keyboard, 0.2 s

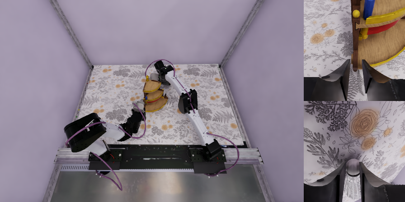R 114 837 669, 6 91 41, 13 -41 90, 24. L -76 784 403, 23 23 94, 97 -1 -24, 21. Camera 858, -2 86 51, 100 2 0

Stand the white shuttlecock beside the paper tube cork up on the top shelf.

R> f1 x8 L> x1
